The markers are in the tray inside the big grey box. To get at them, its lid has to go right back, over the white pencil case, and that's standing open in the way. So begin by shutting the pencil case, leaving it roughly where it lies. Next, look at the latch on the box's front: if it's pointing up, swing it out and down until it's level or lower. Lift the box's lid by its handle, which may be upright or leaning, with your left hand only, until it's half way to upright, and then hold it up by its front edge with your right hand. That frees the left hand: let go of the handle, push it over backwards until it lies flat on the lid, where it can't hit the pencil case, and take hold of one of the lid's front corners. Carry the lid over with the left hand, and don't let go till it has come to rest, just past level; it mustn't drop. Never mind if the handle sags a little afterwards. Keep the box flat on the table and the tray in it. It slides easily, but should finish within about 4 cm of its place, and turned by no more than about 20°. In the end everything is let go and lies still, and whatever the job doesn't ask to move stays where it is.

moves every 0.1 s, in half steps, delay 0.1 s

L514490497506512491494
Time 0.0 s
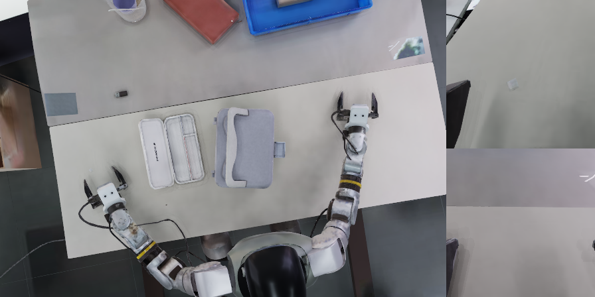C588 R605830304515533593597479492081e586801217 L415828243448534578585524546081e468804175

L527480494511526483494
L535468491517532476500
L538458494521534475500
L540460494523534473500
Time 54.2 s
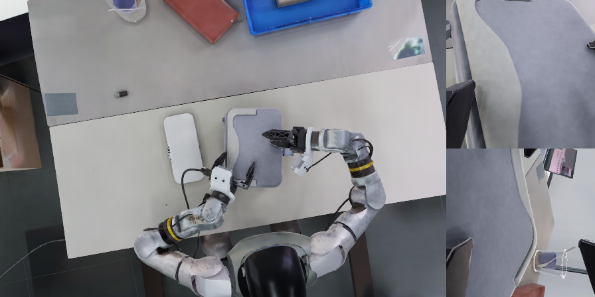C588 R531787266409541508462410522063e595779229 L517791253539538584591472470075e457787197

R502506500 L495516507
R502506500 L495512505
R502506500 L499508504
R502506500 L501504504
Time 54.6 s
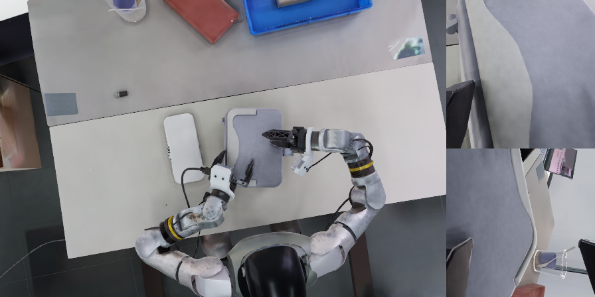C588 R531787266409541508462410522063e595779229 L516793254537539585592472473075e458788197

R502506500 L505504503
R502506500 L511504502
R502506500 L515504501
R502506500 L514504499
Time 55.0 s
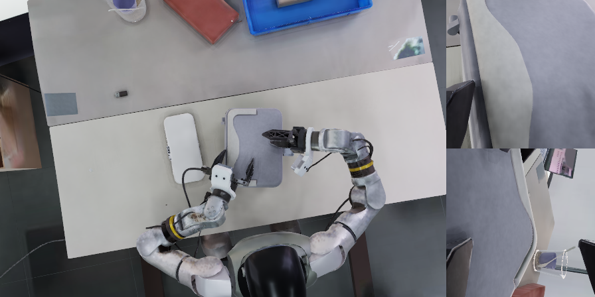C588 R531787266409541508462410522063e595779229 L517793255535539585593473475075e458788198

R500506500 L510504500
R500506500 L508504498
R500506500 L508504498
R502506498 L508504498
R502506500 L510504498498506500500
R500506500 L510504498
R502506500 L510504498498506500500
R502506500 L508504498
R500506500 L508504498
R502506500 L510502498
R502506500 L512500498
R502506500 L516502497
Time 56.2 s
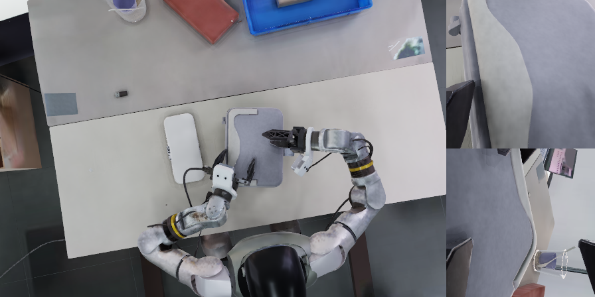C588 R531787266409541508462410522063e595779229 L517793255534539586593474475075e459789199

R502506500 L518502498
R500506500 L516502497497504496500
R500506500 L514502497497506496500
R500506498 L510500498498506498500
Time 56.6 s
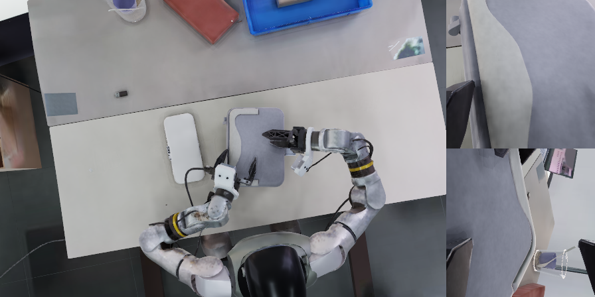C588 R531787266409541508462410522063e595779229 L518793255534539586593474475075e460789200

R500506498 L510502498498506498500
R500506500 L512502498498506498500
R502506500 L507502496
R502506500 L507502496
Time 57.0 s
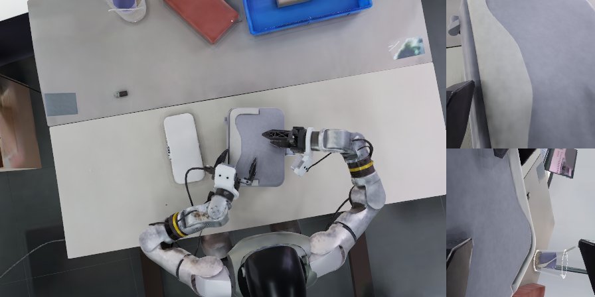C588 R531787266409541508462410522063e595779229 L518793255534539585593474475075e460789200

R502506500 L507502496
R502506500 L507502496
R502510500 L507500496
R502516500 L507500496
R502516500 L509500496
R502516500 L510498498
R502514500499502494500 L512498498
R502514500497502495500 L512496498
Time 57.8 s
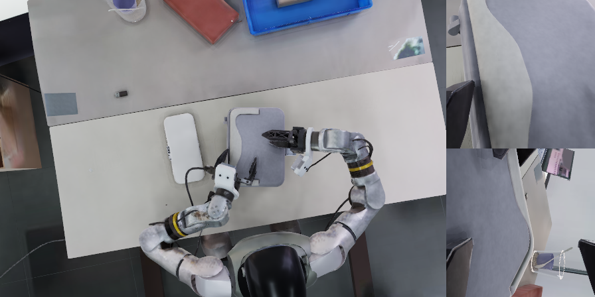C588 R531787266408539508463410521063e595779229 L518793255534540585593474475075e460789200

R504516499496502493500 L514496497
R504514499497500495500 L514494497
R504514499497500495500 L516492497
R504514499497500495500 L516492497
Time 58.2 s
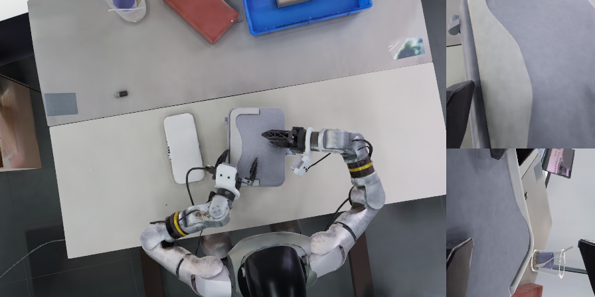C588 R531787267409540509463410521063e595779229 L519793255533541585594475476076e460789201

R504514499497500495500 L514490497
R504514499497500495500 L512488498501506496500
R504514497497500495500 L512486498501504496500
R504514497497500495500 L510482500
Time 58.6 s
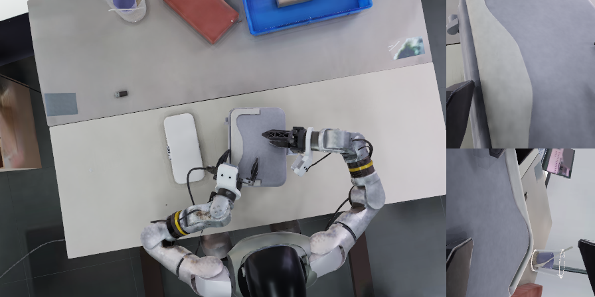C588 R531787267409540509463410521063e595779229 L519793255533541585594474476076e461789202

R502514498497500495500 L510478500
R504514497497500495500 L512476500504506497500
R504514497497500495500 L512472500503506495500
R504514497497500495500 L512470500503504495500
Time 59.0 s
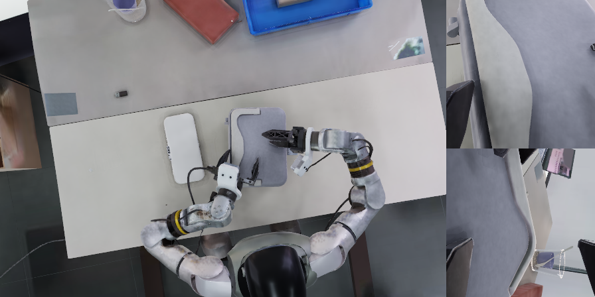C588 R531787267409540509463410521063e595779229 L520792255533542585594475476076e461788203

R504514497497500495500 L512476500503504495500
R504514497497500495500 L510482500
R504514497497500495500 L510486498501504496500
R504514497497500495500 L508486498503504495500
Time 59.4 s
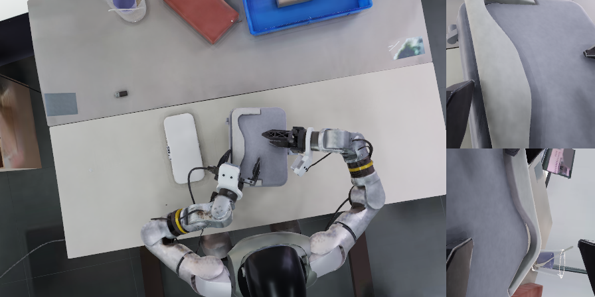C588 R531787267409540509463410521063e595779229 L520790255533542585594475476076e461787204

R504514497497500495500 L508488498503504495500
R504514497497500495500 L508488500504504497500
R504514497497500495500 L508492500
R504514497497500495500 L506492501
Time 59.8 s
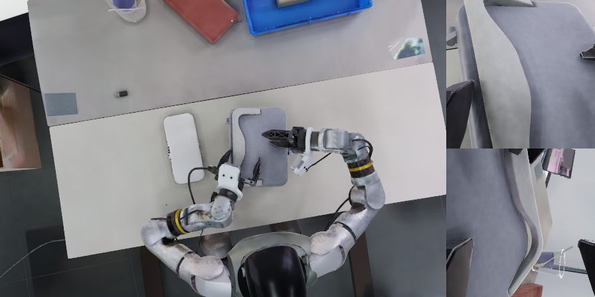C588 R531787267409540509463410521063e595779229 L520789255534541585593474475076e461787205

R504514497497500495500 L506494499
R504514497497500495500 L506494499
R504514497497500495500 L506490499504506497500
R504514497497500495500 L508486498505510497500
R504514497497500495500 L509480496507514494500
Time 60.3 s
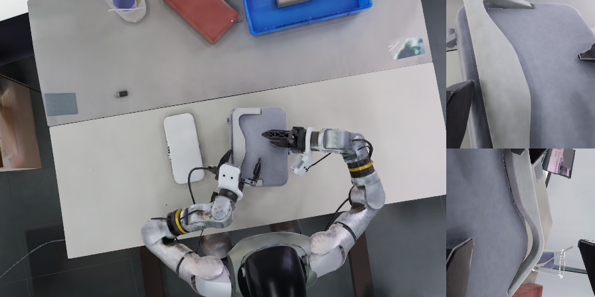C588 R531787267409540509463410521063e595779229 L521789255535540585593474474076e461787205

R504514497497500495500 L509478494507516494500
R504514497497500495500 L511476494507516496500
R504514497497500495500 L513476493507516496500
R504514497497500495500 L515476495507516496500
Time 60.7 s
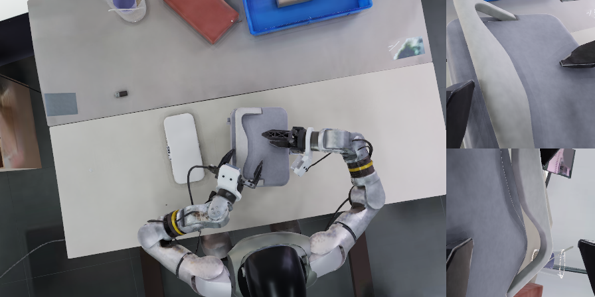C588 R531787267409540509463410521063e595779229 L522785254543535583590473465076e459785204

R504514497497500495500 L515478493505516497500
R504514497497500495500 L515480495505514497500
R504514497497500495500 L513486495504512497500
R504514499497500495500 L516488497502510498500
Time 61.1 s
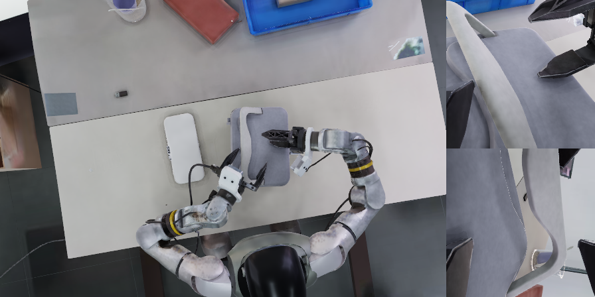C588 R531787267409540509462410521063e595779229 L525780253551530581586473456076e459783204

R504514499497500495500 L516488499502508500500
R504514499497500495500 L506490501
R504514499497500495500 L494494501
R504514499497500495500 L484496503
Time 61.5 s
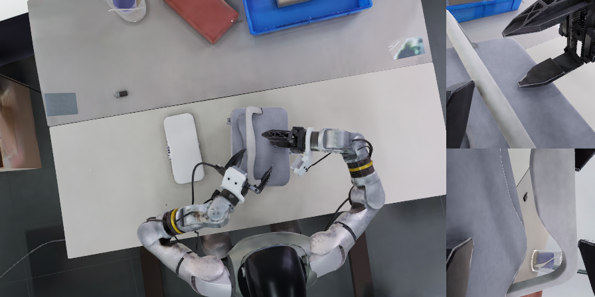C588 R531787267409540509462410521063e595779229 L528777252556527578582473450076e459782206

R504514499497500495500 L479492506
R504514499497500495500 L481492508498494500500e478460484
R504514499497502495500 L486496509498494500500e486474491
R504514499497502495500 L491498508496494501500
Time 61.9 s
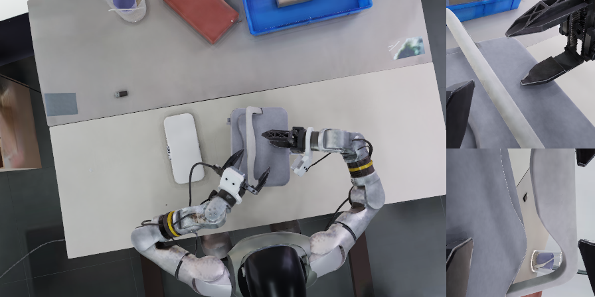C588 R531787266409540508462410521063e595779229 L526776251557527578582473449076e457778204

R504514499497502495500 L491500508496494501500
R504514499497500495500 L488498509496494503500e500504498
R506514499497500495500 L488500509496494501500e502510498
R506514499497500495500 L488498509496494503500e502510498
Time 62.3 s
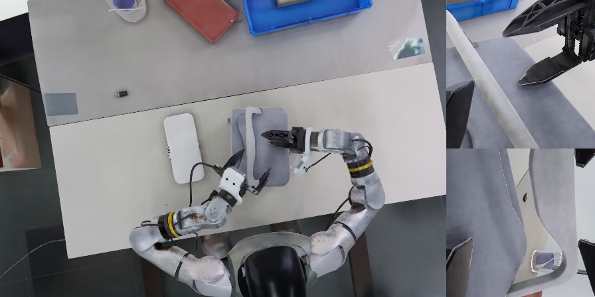C588 R530787266409540508463410521063e595779229 L527776251557527577582473449076e456775204

R504514499497502495500 L489496508
R504514499497502495500 L495496505
R504514499497500495500 Le504512501
R506514499497500495500 Le507520503
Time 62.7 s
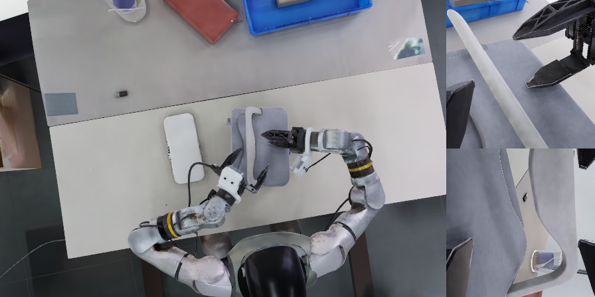C588 R530787266409540508463410521063e595779229 L525776252555527579583474451076e455774203

R506516501497500495500 Le505518503
R504514499497500495500 Le505518503
R504514499496500493500 Le505518503
R504514499496502493500 Le505518503
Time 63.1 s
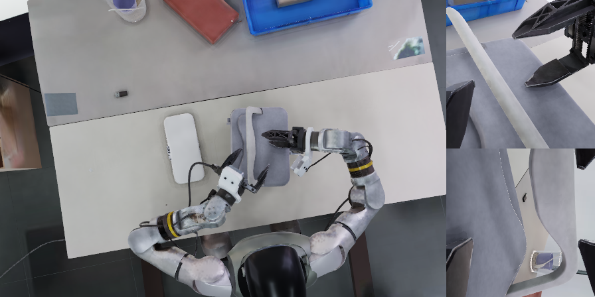C588 R530787266408539508463409521063e595779229 L525776252555527579583473451076e455774203

R504514499497502495500 Le507518503
R506514499497502495500 Le507518503
R506514499497500495500 Le507518503
R506514499497500495500 Le507520503
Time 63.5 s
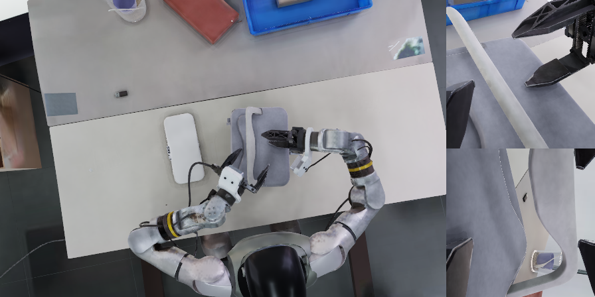C588 R530787266409540508463410521063e595779229 L525777252555528579583473451076e455774203

R506514499497500495500 Le507520503
R506514499497502495500 Le507520503
R504514499497502495500 Le507520503
R521498492497500495500 L492490489503502495500
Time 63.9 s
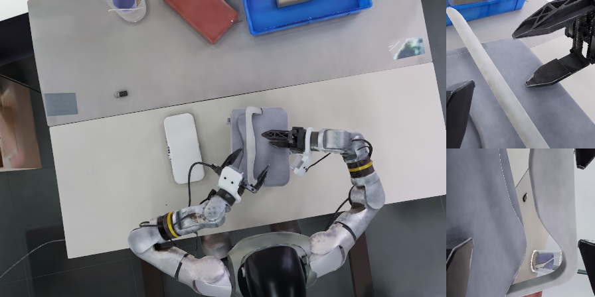C588 R530787266408539508463410521063e596779229 L525777252555528579583473451076e455774203

R538482484498500492500 L485482479507506492500
R554486464497498495500 L483478475508506490500
R557486449 L491476475508508490500
R555488442501494506500 L493480477508508490500
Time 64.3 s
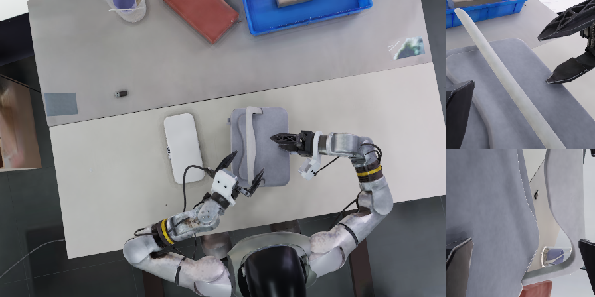C588 R536787264411545509458412523063e599776226 L522775250557525578582472450076e453773198

R536488458505494503500 L495484485507506492500
R532498457505494503500 L492492483507506492500
R537510451 L488496482509506492500
R533498454506496507500 L486500482509504494500
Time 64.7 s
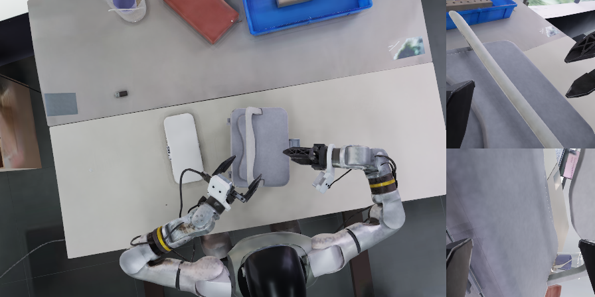C588 R545790255411546506457413524064e605774218 L521774247561520577578468446076e451771192

R513510463510494508500 L488502480511506494500
R499530467509496506500 L485508479513508493500
R496528478507498505500 L488508482511506496500
R484506493507498503500 L488504482513508493500
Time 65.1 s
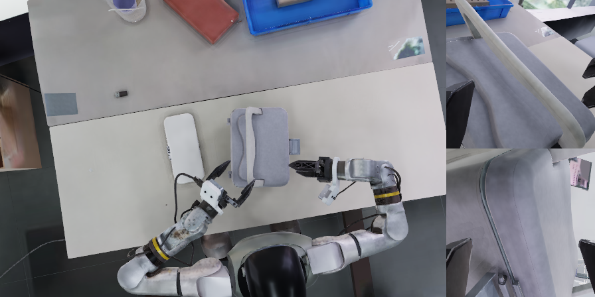C588 R549797246411545504457413524064e608776210 L517777243563516576575465444076e450770182

R472488502507498505500 L487508478512508491500
R461488500503500505500 L479520476511508492500
R460490496 L479514476515508493500
R458490494 L478516474515508493500
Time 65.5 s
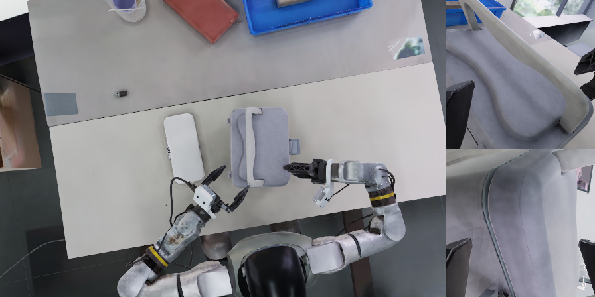C588 R545798245411545504457412521064e607779209 L513781239567509574571463440076e450769175

R458488492 L480516473514510491500
R455488491501500506500 L480518473514510491500
R453488491 L480520473512510491500
R460488494499500506500 L500516492507506494500
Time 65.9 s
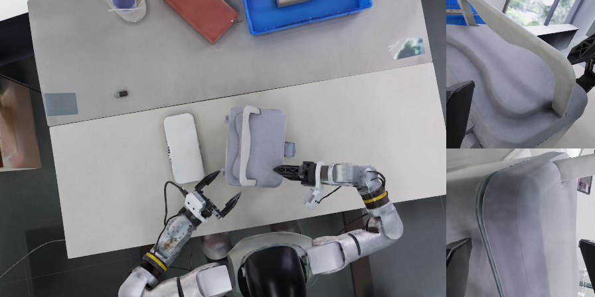C588 R539798244411545505456412520064e607781210 L509785235570500571566464435076e451770171

R469490496 L523508512
R496482503 L539506522
R519474510 L539516522492502502500
R520474510 L529516510492502502500
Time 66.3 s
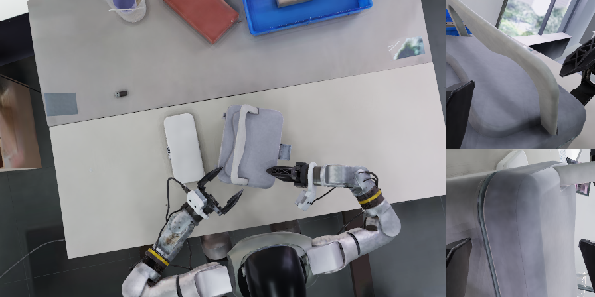C588 R535798244411546504456413521064e606782211 L512784239571494570565466432076e452777172

R519468512502502508500 L519516502492502502500
R515468513501500506500 L512512500
R518466517501500506500 L512506500
R513466514500500508500 L510506500
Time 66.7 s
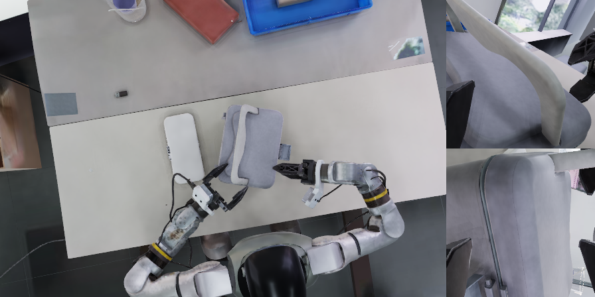C588 R539795246411546505456413520064e607779211 L514785240571497570565464432076e452781175

R510472510497500507500 L508506498
R508474509499500506500 L508504498
R506474509499500506500 L508504498
R508474509499500506500 L510502498
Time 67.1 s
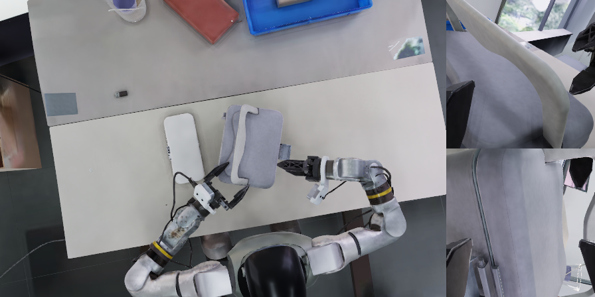C588 R542792248411546505456413521064e607777212 L515786241571497570565464433076e452782176

R506474509501500506500 L510504498
R503478505502500508500 L507504496
R499482504500500508500 L505504495
R498484502499500506500 L505502495
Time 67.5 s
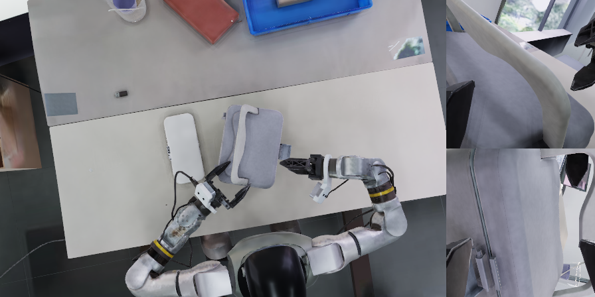C588 R543791249411546504456413521064e607775213 L516786242571497570565464433076e453782177

R496484503499502506500 L505502495
R498484502501502506500 L505502495
R496484503501500506500 L505500493
R498486502501500506500 L503500495
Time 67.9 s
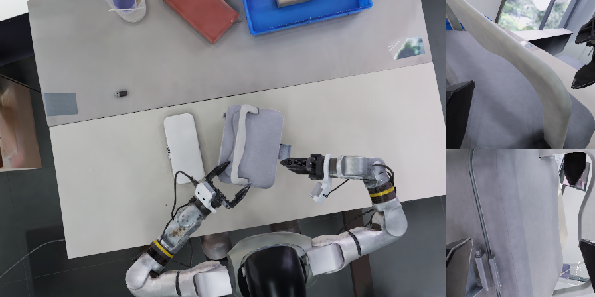C588 R543791249411545505457412521064e607775213 L516786241571497570565464433076e453782177

R498492500
hold
hold
hold
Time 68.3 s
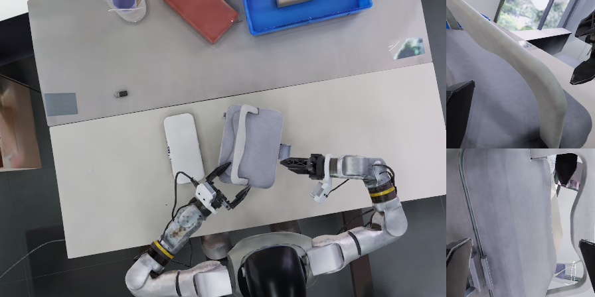C588 R543789249410543505459411521064e607775213 L516786241572497570564464432076e453782177

hold
R497486513 L509500494499496494460
R493474526502500500500 L518502488498492490460
R493470534 L516500489500494490460
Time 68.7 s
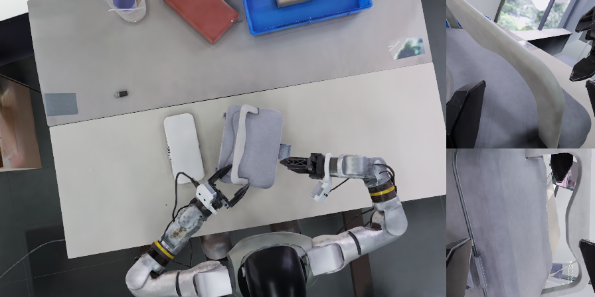C588 R542787250410543505459411519064e607774214 L517786241571497571565462434052e453783176

R493474536500502498500 L507498494501496496467
R495474536 L502498500502498500479
R493474536500502500500 L502496498502500498493
R493474534 L496484499500500492495
